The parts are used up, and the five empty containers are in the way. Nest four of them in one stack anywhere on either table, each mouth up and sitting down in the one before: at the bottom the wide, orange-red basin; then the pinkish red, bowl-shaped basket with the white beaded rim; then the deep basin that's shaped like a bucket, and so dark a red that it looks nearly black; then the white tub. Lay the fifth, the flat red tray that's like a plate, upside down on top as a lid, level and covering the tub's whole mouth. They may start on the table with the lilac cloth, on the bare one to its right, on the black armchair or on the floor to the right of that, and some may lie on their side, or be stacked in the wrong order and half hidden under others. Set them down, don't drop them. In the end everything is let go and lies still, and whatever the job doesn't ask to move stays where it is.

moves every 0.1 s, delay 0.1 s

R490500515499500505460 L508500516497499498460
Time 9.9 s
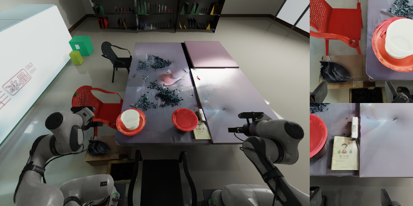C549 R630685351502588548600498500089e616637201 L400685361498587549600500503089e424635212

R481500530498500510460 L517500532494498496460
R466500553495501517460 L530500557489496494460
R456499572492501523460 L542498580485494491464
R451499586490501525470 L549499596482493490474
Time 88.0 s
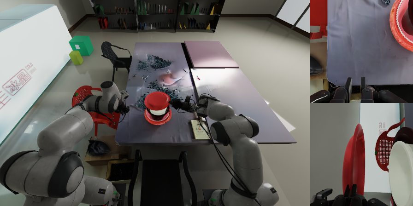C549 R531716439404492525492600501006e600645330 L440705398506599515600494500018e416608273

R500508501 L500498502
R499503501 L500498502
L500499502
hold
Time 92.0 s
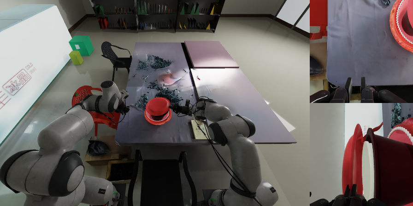C549 R532731438404504528504600498005e598647331 L440705398506599515600493500018e416608274

hold
hold
hold
R500499500500500500540
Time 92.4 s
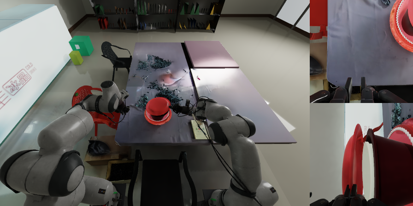C549 R532731438404504528504600498005e598647331 L440705398506599515600493500018e416608274

R500499500500500500540
R500499500500500500537
R500499500500501500528
R501500500500501500519
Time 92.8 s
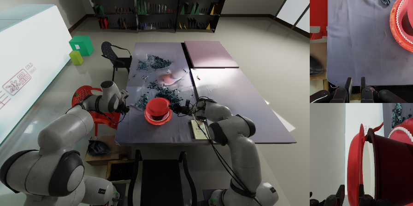C549 R532731438404504528503600498031e598647331 L440705398506599515600493500018e416608274

R501500500500501500509
hold
hold
hold
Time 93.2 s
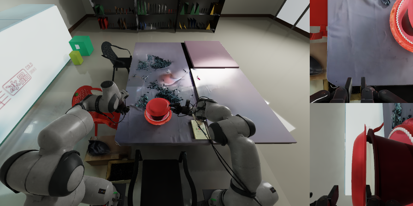C549 R532731438404504529503600498045e598647331 L440705398506599515600493500018e416608273

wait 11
R499502501498500492500
R498502501496499485500
R497503500493499474500
R496501498490498466500
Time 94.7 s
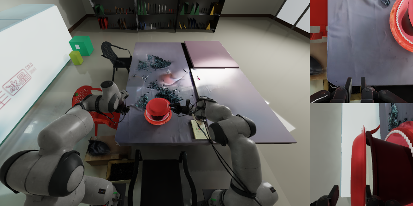C549 R533732438405511530510599497045e597645329 L440705398506599515600493500018e416608273

R496499498489499462500
R496498498488499460500
R505500498490500468500
R513502499493500476500
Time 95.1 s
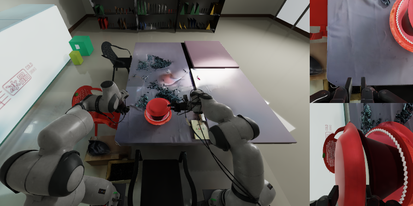C549 R531732437415546525545589488045e592637321 L440705398506599515600493500018e416608273

R523506499495501485500
R532508499496501491500
R534488496497501495500
R533465493497500497500
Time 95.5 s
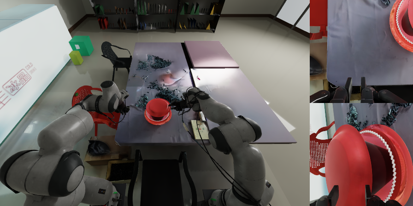C549 R536731437423559524557581486045e591633317 L440705398506599515600493500018e416608273

R530439489497499498500
R528422486497499499500
R525425485497499500500
R522436484496499500500
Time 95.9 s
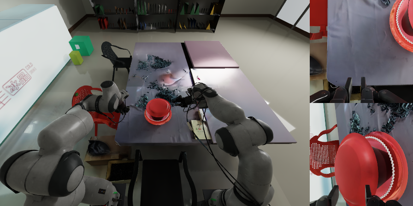C549 R544715437424560525558580486045e595627312 L440705398506599515600493500018e416608273

R515464486496499499500
R509487490496499498500
R503502493495499498500
R501509495495499498500
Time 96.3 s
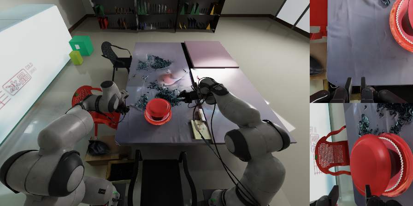C549 R549701434423559526557581486045e600621305 L440705398506599515600493500018e416608273

R501508497496499498500
R501506498496499498500
R500504500497499498500
R500503501
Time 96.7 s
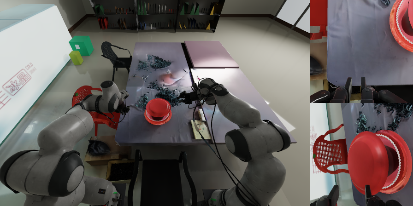C549 R549702432424560523558580484045e600621305 L440705398506599515600493500018e416608273

R500501503
R500500505
R500500505
R500501504
